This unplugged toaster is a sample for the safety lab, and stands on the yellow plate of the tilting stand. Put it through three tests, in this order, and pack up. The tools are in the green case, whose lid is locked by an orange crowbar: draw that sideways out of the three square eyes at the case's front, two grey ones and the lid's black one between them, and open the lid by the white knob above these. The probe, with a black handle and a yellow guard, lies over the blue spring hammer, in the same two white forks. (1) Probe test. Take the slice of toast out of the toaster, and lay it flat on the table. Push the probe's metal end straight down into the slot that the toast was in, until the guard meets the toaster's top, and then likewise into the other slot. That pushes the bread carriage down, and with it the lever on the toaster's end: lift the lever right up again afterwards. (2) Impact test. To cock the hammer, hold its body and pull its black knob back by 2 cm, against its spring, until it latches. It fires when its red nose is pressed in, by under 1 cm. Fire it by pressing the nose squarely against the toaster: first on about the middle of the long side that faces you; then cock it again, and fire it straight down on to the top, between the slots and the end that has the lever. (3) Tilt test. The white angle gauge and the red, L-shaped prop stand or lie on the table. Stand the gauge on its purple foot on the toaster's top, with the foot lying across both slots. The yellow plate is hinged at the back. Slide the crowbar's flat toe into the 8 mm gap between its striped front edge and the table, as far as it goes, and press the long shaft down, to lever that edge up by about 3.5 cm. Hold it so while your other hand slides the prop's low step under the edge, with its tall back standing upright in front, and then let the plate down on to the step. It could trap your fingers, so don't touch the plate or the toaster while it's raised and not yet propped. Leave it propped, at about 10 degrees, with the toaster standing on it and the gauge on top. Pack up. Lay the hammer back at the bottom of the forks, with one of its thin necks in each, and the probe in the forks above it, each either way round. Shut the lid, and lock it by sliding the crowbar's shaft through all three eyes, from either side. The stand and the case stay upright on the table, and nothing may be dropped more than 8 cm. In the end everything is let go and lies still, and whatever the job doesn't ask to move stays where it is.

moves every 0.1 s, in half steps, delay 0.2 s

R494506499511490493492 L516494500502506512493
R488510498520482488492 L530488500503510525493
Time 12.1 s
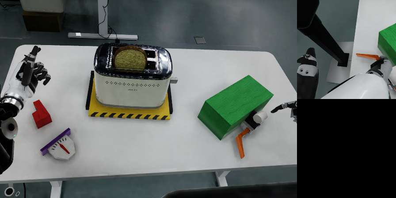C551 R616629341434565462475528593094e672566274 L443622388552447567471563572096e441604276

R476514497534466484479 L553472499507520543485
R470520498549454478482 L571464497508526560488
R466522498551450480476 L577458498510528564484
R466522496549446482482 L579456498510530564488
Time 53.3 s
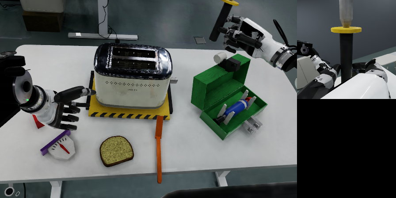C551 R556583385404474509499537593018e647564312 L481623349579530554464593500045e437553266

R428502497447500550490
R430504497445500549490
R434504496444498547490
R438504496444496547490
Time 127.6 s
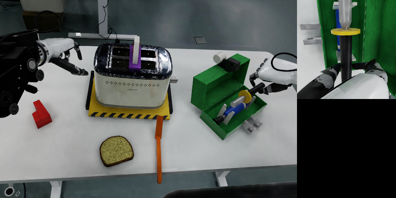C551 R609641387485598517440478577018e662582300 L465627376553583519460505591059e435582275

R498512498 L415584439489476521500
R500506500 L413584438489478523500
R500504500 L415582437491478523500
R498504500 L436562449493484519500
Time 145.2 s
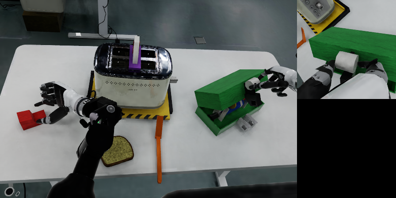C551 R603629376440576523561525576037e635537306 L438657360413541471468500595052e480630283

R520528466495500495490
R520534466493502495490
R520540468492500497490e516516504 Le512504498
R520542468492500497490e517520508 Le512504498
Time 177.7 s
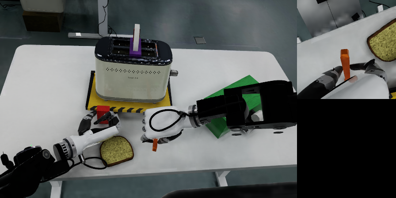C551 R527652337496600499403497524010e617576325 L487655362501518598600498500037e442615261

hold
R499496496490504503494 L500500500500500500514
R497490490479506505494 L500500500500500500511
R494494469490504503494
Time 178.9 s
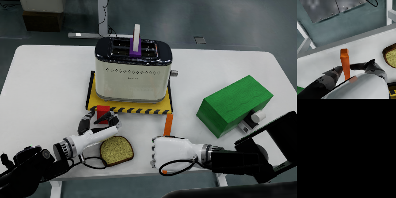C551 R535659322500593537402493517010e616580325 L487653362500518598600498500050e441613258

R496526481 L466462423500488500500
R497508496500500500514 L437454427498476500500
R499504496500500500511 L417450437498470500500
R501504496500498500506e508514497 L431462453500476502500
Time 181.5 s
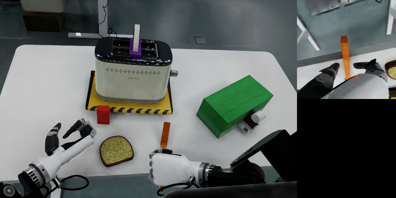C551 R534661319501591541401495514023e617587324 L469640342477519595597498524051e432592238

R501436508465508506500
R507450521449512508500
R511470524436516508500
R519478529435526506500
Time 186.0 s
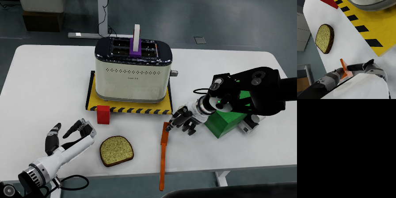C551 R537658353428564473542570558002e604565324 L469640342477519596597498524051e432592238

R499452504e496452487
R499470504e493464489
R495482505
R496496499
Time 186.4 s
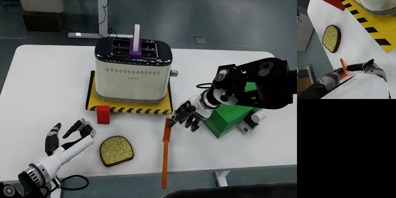C551 R537650354428564474542570557002e604560323 L469640342477519596597498524051e432592238

hold
hold
R490498483493508511500
R482496467487518521500
R477482441475530535500
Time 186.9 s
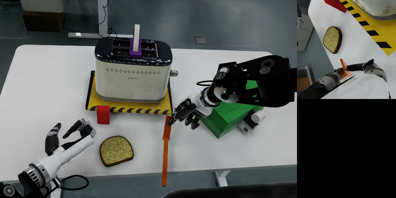C551 R535649352425561474540573556002e606559323 L469640342477519596597498524051e432592238

R468466417466536548500
R477444414459534551500e583522501
R480428417457532553500e585526495
R486406436457530553500
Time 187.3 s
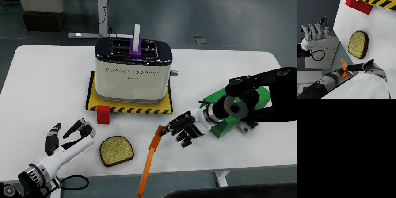C551 R528642336406529483523593528002e618563323 L469640342477519596597498524051e432592238

R499404447453526552500
R510406473453524552500
R522416489449524550500
R535434511448526546500
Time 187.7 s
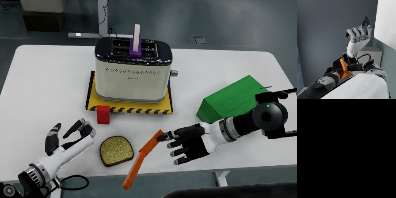C551 R524620323401485498485599494002e634570320 L469640342477519596597498524051e432592238

R544450522444524543500
R554474531442524541500
R560492534441526539500
R568518537437528534500
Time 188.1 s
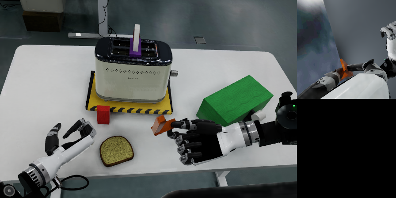C551 R531607326413458525451579462002e648578313 L469640342477519596597498524051e432592238

R570532533437528532500
R571550527436530528500
R572562519434530526500
R569574511434532524500e531552444
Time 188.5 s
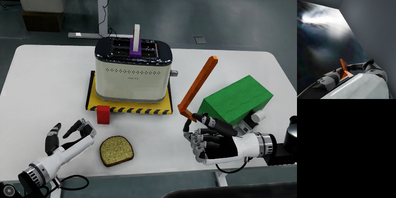C551 R544611332433458561426541447002e656588304 L469640342477519596597498524051e432592238

R566582504435532522500e527550443
R562590492431530521500
R558590485433530520500
R551588478433530516500
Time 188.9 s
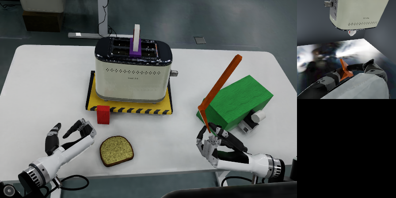C551 R557626334455485588411501455002e661597294 L469640342477518596597498524051e432592238

R544588471431530515500
R537584466431530515500e509534443
R529582461431530515500e508534439
R522584450429528515500
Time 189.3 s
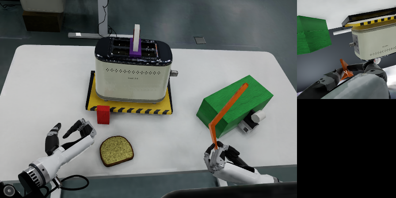C551 R567643330476526594405474483002e663603285 L469640342477518596597498524051e432592238

R517578450432528513500
R509554463448522511500e498524449
R501536474464514510500e498522449
R501526476477506503500
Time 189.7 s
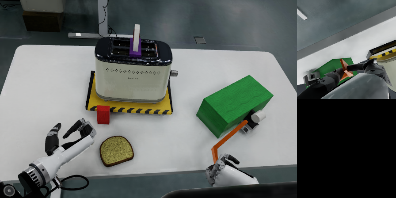C551 R571657323489564576408464516002e664608276 L469640342477518596597498524051e432592238

R500508488494502501500
hold
hold
hold
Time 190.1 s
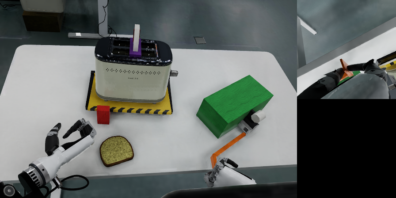C551 R570661320489571570409464522002e664610272 L469640342477518596597498524051e432592238

hold
R501500504498500498500
R503502508494500497500
R503500510494500497500
R503500510497500496500e499508476
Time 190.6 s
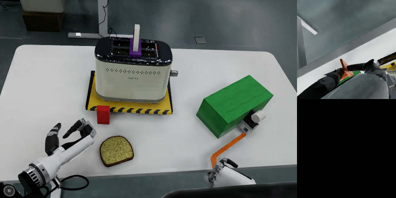C551 R571661320490572569409466523002e664610271 L469640342477518596597498524051e432592238

R503500510497500496500e498512467
R499510492490502497500
R500504500492502497500
R499500506
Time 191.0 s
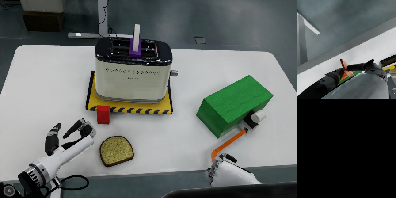C551 R572662322493574567408470525002e663611269 L469640342477518596597498524051e432592238

R501498508496500498500e495512477
R501500508495500495500e492516471
R497508496490500499500
R498502502494500499500
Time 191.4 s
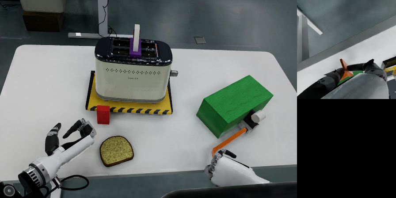C551 R572662324496577564407473526002e663612267 L469640342477518596597498524051e432592238

R499500506496500498500
R501498508496500498500e487518476
R499498506e487518474
R494506487
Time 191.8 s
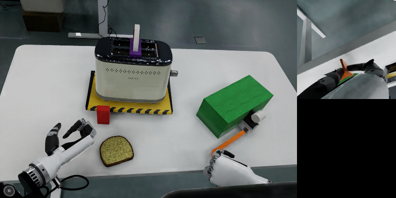C551 R573661327498578563407476527002e662614265 L469640342477518596597498524051e432592238

R497502496
hold
hold
hold
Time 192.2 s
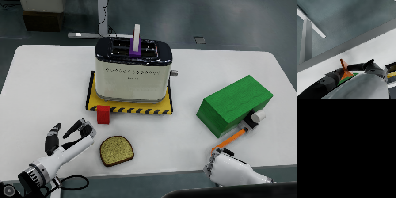C551 R572662326497579561407476528002e661616262 L469640342477518596597498524051e432592238

R502500498
R504498501
R506498503e493508477
R507498505e490512468
R501504494
R504502499
R507500505e491510477
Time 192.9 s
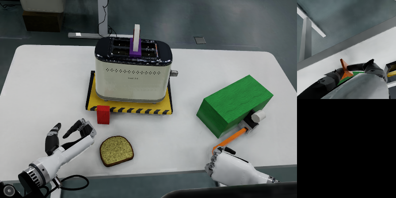C551 R573662326497579561407476527002e659617259 L469640342477518596597498524052e432592238

R508502503e486514470
R501506496
R504504501
R508502503
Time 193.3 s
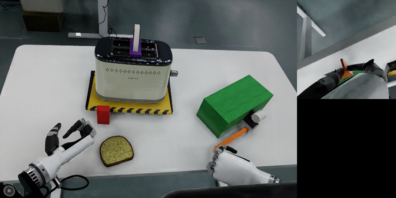C551 R574661327497579561407475527002e658618255 L469640342477518596597498524052e432592238

R510502503e487510476
R510502503e482514469
R502504498
R504504501
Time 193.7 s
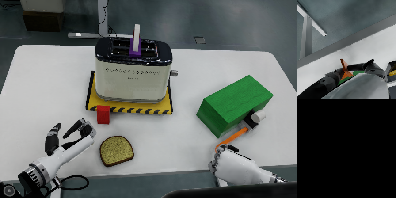C551 R576661329497579562407476527002e657619253 L469640342477518596597498524052e432592238

R508504503
R510502503e484510480
R508502503e479514475
R500502498
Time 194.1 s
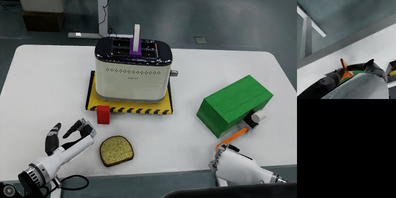C551 R577661330498579561407476527002e656620251 L469640342477518596597498524052e432592238

R504502501
R508504503
R510504503e484510484
R510502503e478514481
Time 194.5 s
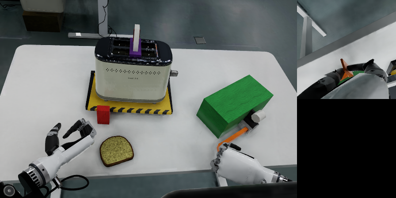C551 R578661330497579561407475527001e653621248 L469640342477518596597498524052e432592238

R500500500500500500500
R500500500
hold
hold
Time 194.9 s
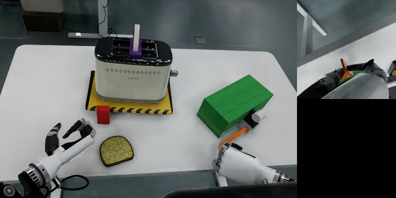C551 R579662330497579561407476527001e652622246 L469640342477518596597498524052e432592238

R502500502
R506502503
R507502505
R509500507e485508488
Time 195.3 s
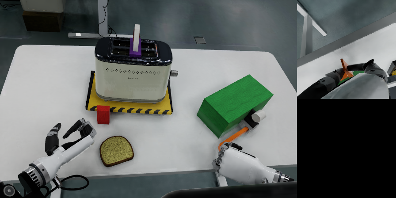C551 R579662330497579561407476526001e651622246 L469640342477518596597498524052e432592238

R509500507e484510486
R500500500500500500500
R500500500
hold
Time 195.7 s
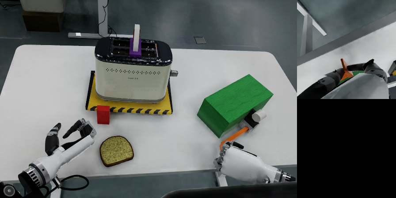C551 R580662331497579561406476526001e650623245 L469640342477518596597498524052e432592238

hold
R502498498
R502498496
R504498499
R506498501
R507500505
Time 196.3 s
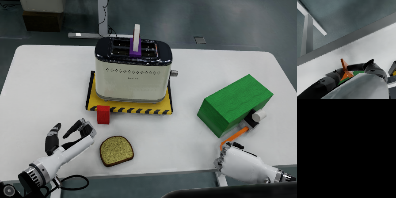C551 R580662331497579561406477526001e650623245 L469640342477518596597498524052e432592238

R500500500
R500500500
hold
hold
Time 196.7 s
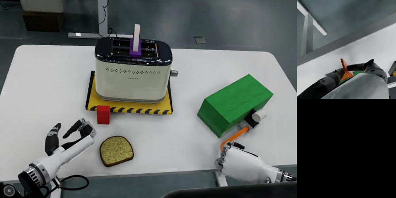C551 R581662331497579561406477526001e650623245 L469640342477518596597498524052e432592238

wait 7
R500498498
R501496496
hold
hold
hold
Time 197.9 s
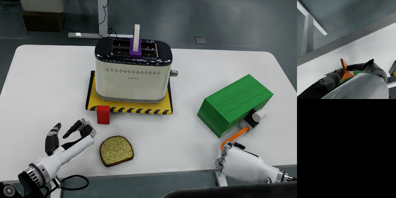C551 R581661331497579561406477526001e650623245 L469640342477518596597498524052e432592238

hold
R498502500502498500500
R498506500506498503500
R498508500508500503500
R498512500508500501500
R498512500508500503500e478510479
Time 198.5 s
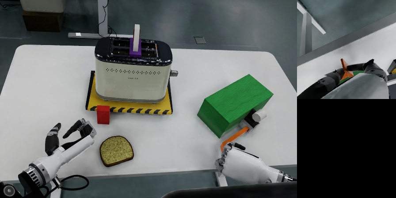C551 R581662331496577564406475524001e650623243 L469640342477518596597498524052e432592238

R498510500508500503500e477510479
R498506498
R500504498
hold
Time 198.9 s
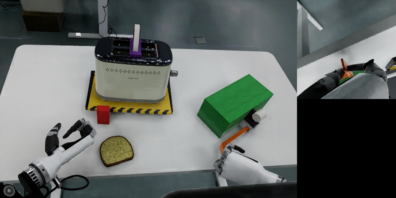C551 R581663331495573568407472523001e647623241 L469640342477518596597498524052e432592238

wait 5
R502502502
R505502505
R507500505
R507500505
R505500505
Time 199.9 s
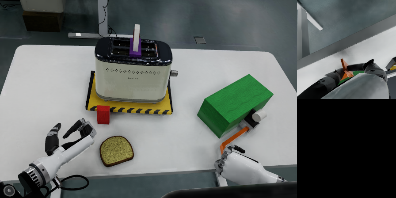C551 R581663331495573568407472523001e647624241 L469640342477518596597498524052e432592238

R505500505
R507500505
R507500505
R507500505
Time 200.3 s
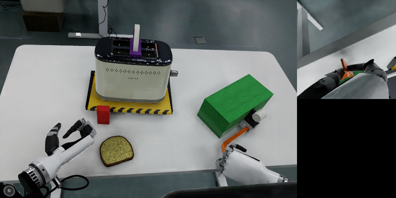C551 R583663332495573568407472523001e648623241 L469640342477518596597498524052e432592238

R505500505
R507500505
R507500505
R507500505
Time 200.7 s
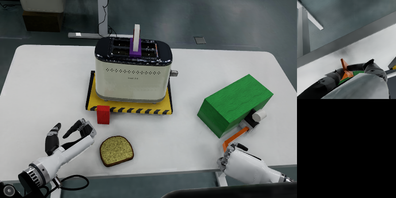C551 R584663333495573568407472523001e648623242 L469640342477518596597498524052e432592238

R507500505
R507500505
R505500505
R507500505
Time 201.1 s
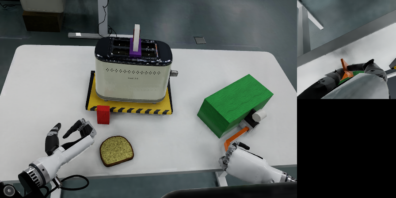C551 R585663334495573568407472523001e649623242 L469640342477518596597498524052e432592238

R507500505
R507500505
R505500505
R507500505
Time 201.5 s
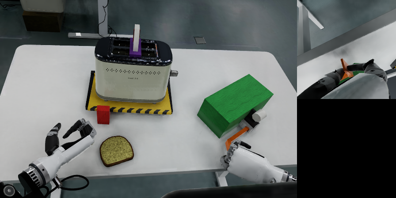C551 R587663335495573568407472523001e650622243 L469640342477518596597498524052e432592238

R507500505
R507500505
R507500505
R507500505
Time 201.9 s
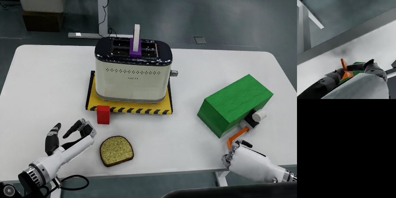C551 R588664336495573568407472523001e650622244 L469640342477518596597498524052e432592238

R507500505
R507500505
R507500505
R507500505
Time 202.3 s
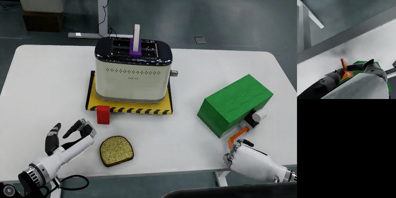C551 R589664337495573568407472523001e651622244 L469640342477518596597498524052e432592238

R505500505
R504500502
hold
hold
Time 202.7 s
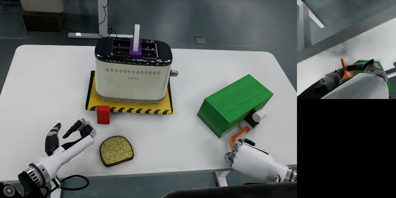C551 R590664337495573568407472523001e652622245 L469640342477518596597498524052e432592238

hold
R502500502500500500514
R500500502500500500511
R500500500500500500505
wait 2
